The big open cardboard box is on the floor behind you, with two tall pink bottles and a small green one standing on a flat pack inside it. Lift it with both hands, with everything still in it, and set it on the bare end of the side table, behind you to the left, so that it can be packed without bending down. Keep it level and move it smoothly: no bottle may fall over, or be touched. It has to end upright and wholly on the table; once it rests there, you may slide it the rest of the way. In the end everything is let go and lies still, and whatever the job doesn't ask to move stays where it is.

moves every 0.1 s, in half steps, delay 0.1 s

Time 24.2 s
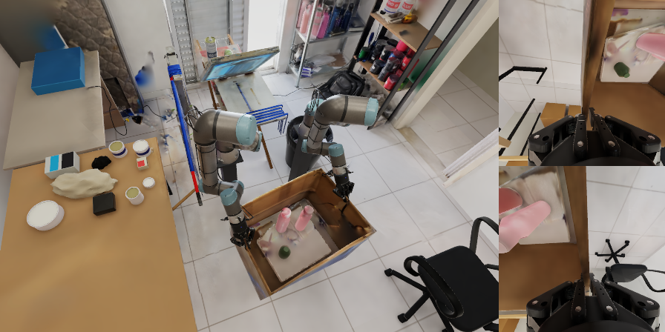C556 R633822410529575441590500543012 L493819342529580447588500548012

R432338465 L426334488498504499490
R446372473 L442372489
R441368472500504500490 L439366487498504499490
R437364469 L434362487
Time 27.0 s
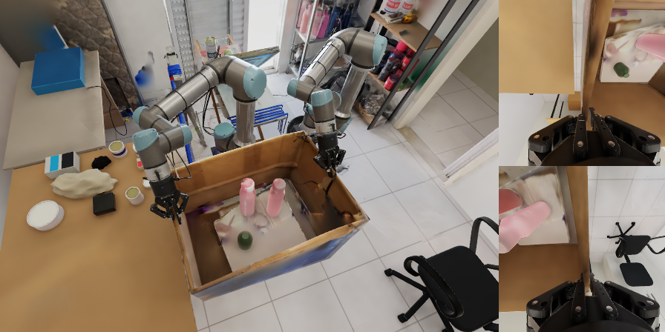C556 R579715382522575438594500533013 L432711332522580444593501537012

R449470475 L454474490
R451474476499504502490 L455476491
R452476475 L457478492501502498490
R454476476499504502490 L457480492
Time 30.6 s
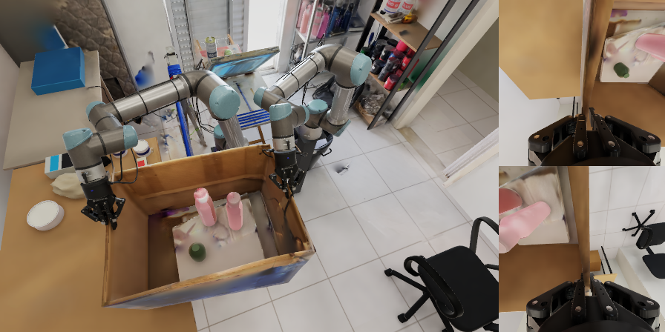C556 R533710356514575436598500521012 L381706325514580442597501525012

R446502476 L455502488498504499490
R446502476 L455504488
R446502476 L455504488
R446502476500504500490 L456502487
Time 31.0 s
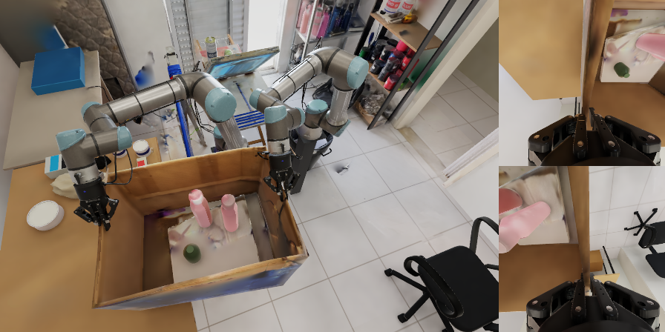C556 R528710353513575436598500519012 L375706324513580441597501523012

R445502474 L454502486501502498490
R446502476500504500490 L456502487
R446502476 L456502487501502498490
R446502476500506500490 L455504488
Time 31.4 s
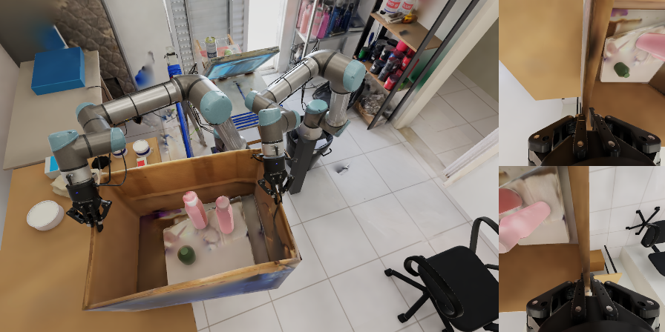C556 R523710350512575435598500518012 L370706323513580441597501523012

R446502476 L455504488501504498490
R446502476 L455504488
R446502476 L455504488
R446504476502504501490 L455504488
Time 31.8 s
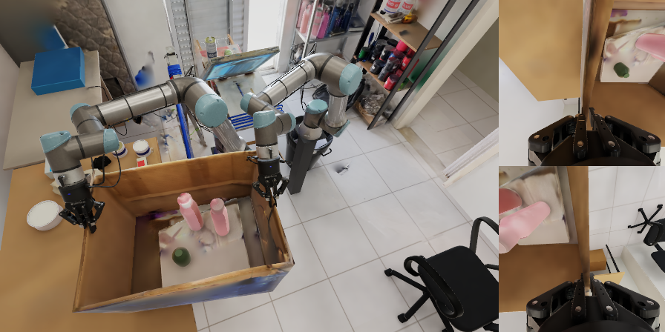C556 R518710347511575435599499517013 L364707322512580441598501521012

R446504476 L455504488498502499490
R446504476502504501490 L455504488
R445504477 L455504488498502499490
R445502477502504501490 L455502488
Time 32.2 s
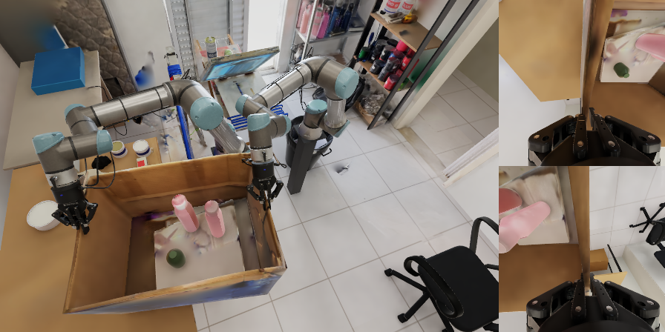C556 R512711344511575435599500516013 L358707321512580441598501520012

R445504477500506500490 L455502488500504500490
R445504477 L455504488
R445504477 L455504488
R445504477 L455504488
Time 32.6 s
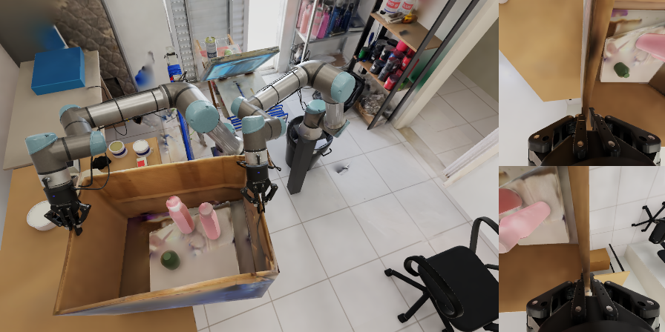C556 R507711341510575435599500514013 L353707320510580441598501519012

R445504477502504501490 L455504488501502498490
R445504477 L455504488
R445504477 L455504488499502497490
R445504477502504501490 L455506488
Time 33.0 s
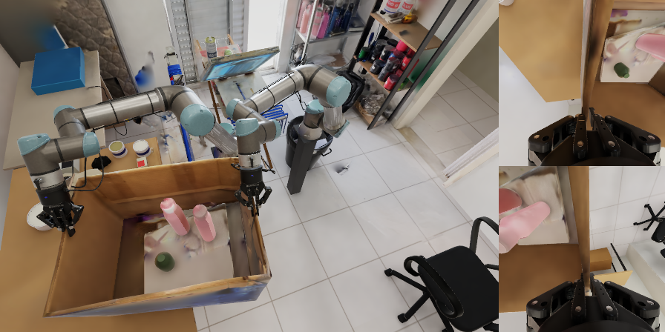C556 R502711338509575435599500513013 L347707319510580441598501518012

R445504477 L456506487499502497490
R447506478500504500490 L456506487
R447506478 L456506487498502499490
R446506480500504500490 L456506487
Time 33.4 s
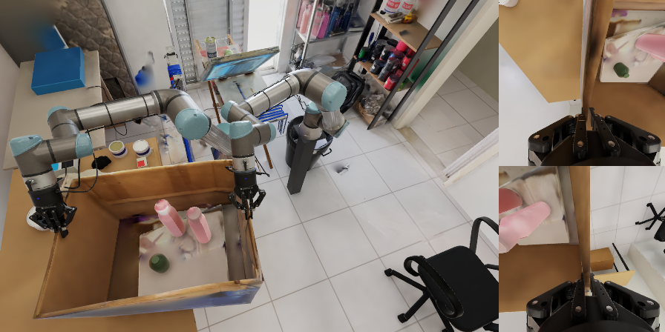C556 R496711336508575435599500512013 L341707318510580441599500517012

R446506480 L456506487500502500490
R446506480500504500490 L456506487
R447506478 L456506487500502500490
R447506478502504501490 L457506488
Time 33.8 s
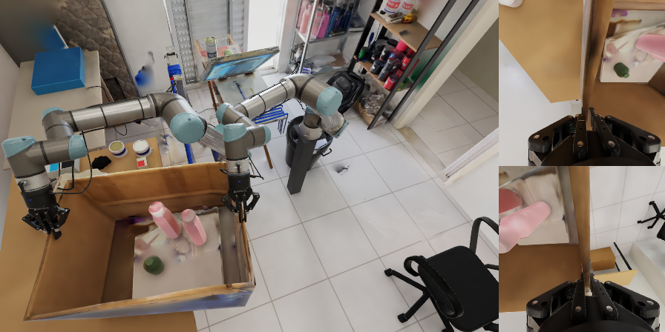C556 R491711333508575435599500511013 L336708317509580440599501516012

R447508478 L457508488501502498490
R446512480 L457510488
R447514481502504501490 L459514486499502497490
R451514483 L461514486
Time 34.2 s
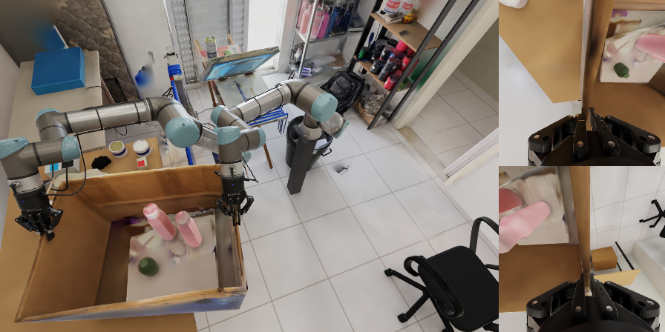C556 R486712330507575435599500510013 L330708316508580441599501515012

R452516485 L465516488
R457514485 L467514487
R460514487 L472512488498502499490
R463512490500504500490 L475512488
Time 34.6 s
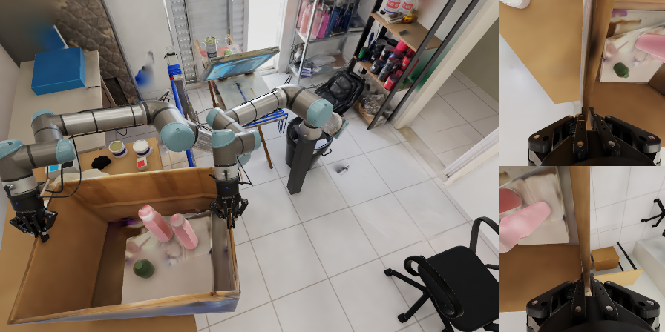C556 R481713328506575435600500509012 L326710315508580440599500514012

R467512492 L478510490
R468512493 L481510489
R470510494 L482510490
R473510494 L484510492
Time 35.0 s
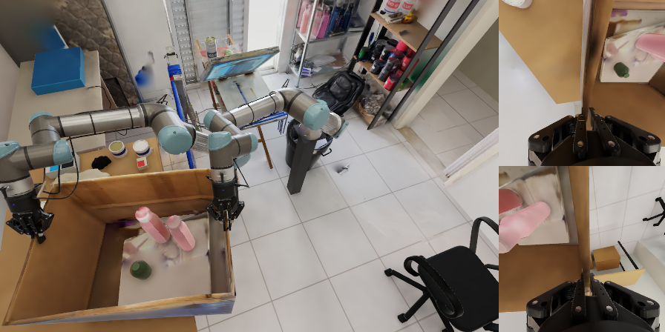C556 R478714327506575434600500509012 L323710315507580440599501513012

R475508495 L487508491
R481510496 L491508492
R484512499 L497508493
R488514499 L502510494
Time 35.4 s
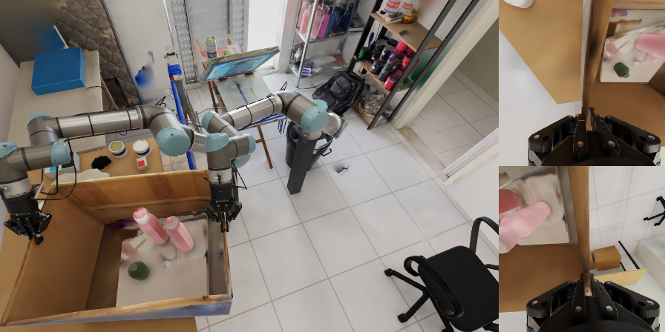C556 R477715326506575434600500508012 L321711314507580440599501513012

R492516502 L503510495
R492516502 L503510495
R493516503 L505510496
R493512503 L506506495
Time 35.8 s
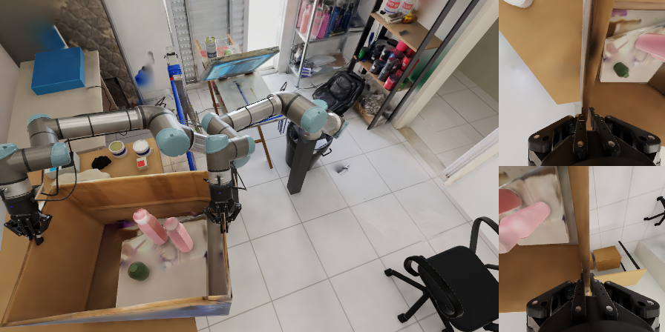C556 R476717326506575435600499508013 L321713314508580440599500513012

R496508502501502503490 L508504496
R496508502 L508502496
R496508502 L508504496500500500490
R496508502 L508504496
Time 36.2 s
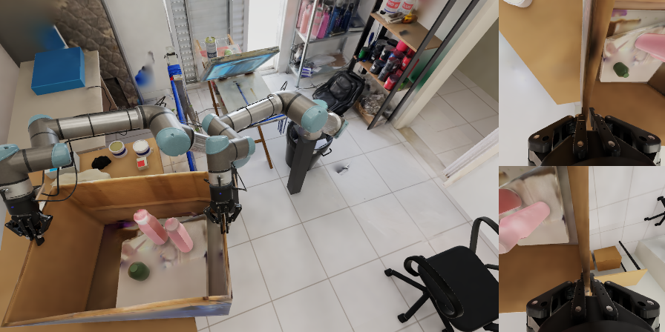C556 R477718326505575434600500508013 L321713314507580440599501513012

R496508502 L508506496
R493508503 L507506497
R493508503 L507508497
R493510503 L505508496
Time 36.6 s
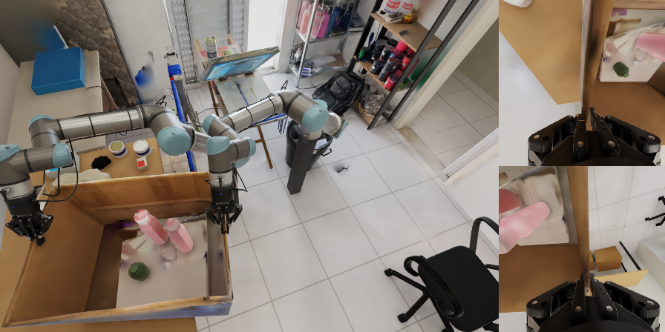C556 R477718326505575434600500508013 L322713314507580440599501513012

R493508503 L505508496
R493506503 L505508496
R493506503 L505508496
R493504503 L505508496
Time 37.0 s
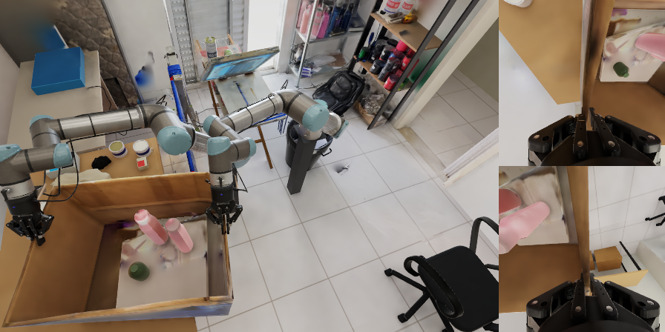C556 R477719326505575434600500508013 L322713314507580440599501513012

R493504503 L505508496
R493504503 L505508496
R493504503 L504508498
R493504503 L504508498
R492502504502500501540 L504508498500500500540
R492502504502500501540 L504506498500500500540
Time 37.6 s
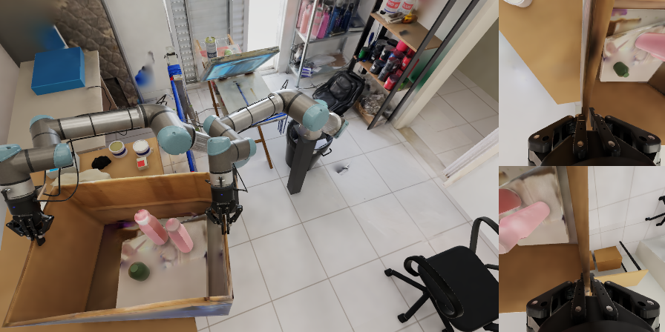C556 R477719326505575434600500508013 L322713314507579440599501513012

R492500504501500503540 L504504498500500500540
R492498504499500502540 L504502498501500498540
R493470510494500501540 L501472506494500498540
R493444517488500499540 L498442513489500498540
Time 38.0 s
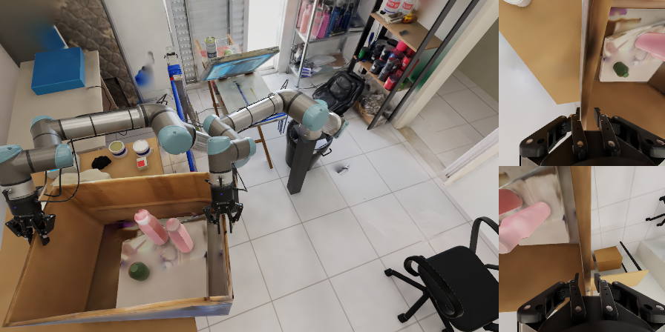C556 R477718326505575434600501508050 L322713314507579440599501513049

R494408527482500498537 L497404522481500496539
R494382534477500499534 L494376530476500496536
R495402528479500498527 L495396525479500498532
R495430521486500500514 L496424519486500500520
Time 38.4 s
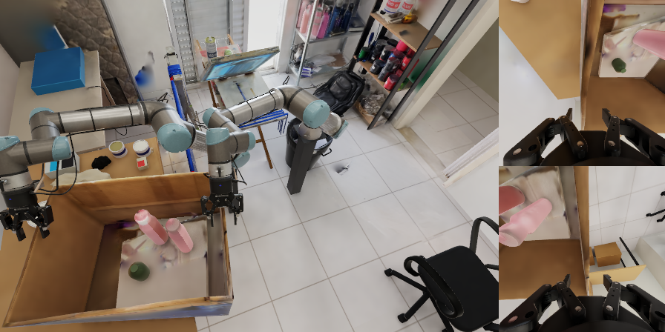C556 R476707329505569428600501508085 L322702316508574434599501513082

R495460514493502500500 L498456511491500499505
R495482507 L498478506
R495494504 L499490502
R496500502 L499496502
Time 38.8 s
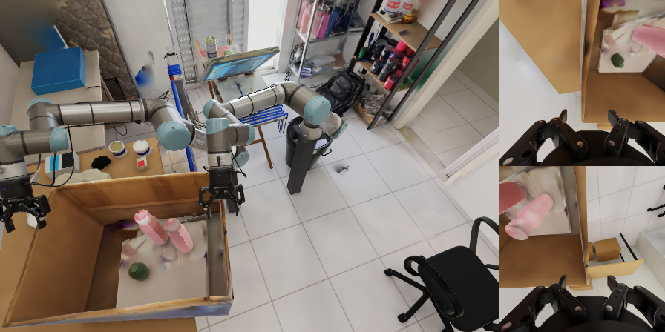C556 R476702331505567426600501508087 L322696318508572431599501513088

R496502502
R497502501
hold
hold
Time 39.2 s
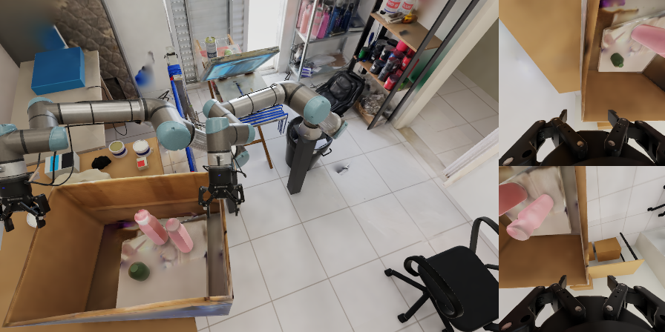C556 R476702331505567426600501507087 L322696318508572431599501513088

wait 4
R500504500
hold
hold
hold
R512498501
R546484507504498498500
R597466518508496498500
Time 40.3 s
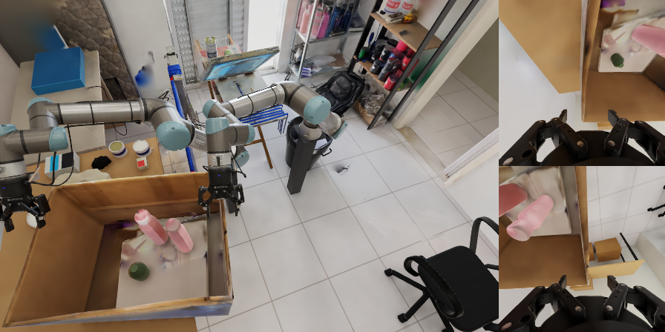C556 R476703331505567426600501507087 L322696318508572431599501513088

R661444537516496498500
R723432560521494497500
R690444555517496500500
R728444581522494500500
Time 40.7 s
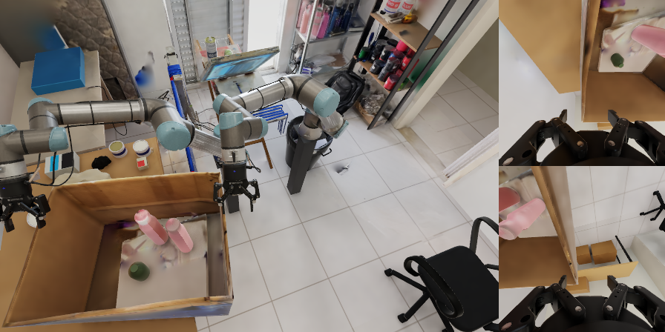C556 R496696335507572431600499510087 L322696318508572431599501513088

R762448613526494501500
R714460598522494500500
R747466632525494502500
R681478604518494502500
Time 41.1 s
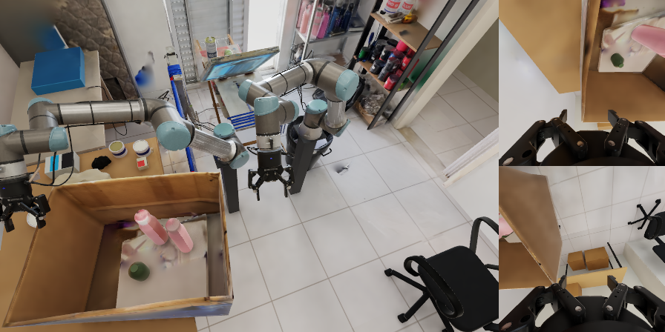C556 R523691346509578438599498512087 L322696318508572431599501513088

R713486638522494503500
R737496671525492505500
R692500645521494505500
R703512670523492506500
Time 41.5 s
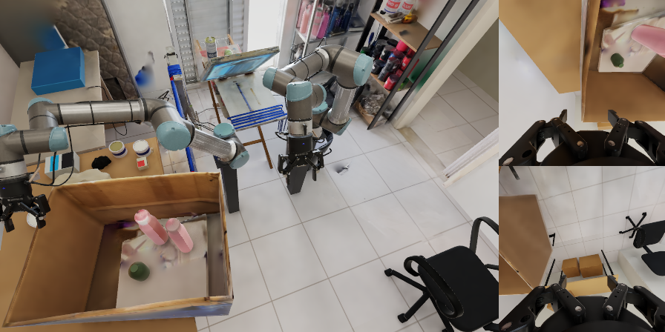C556 R550689363510584446599498515087 L322696318508572431599501513088

R696524682523492506500
R652522647518494505500
R642528650517494507500
R621530636515496506500
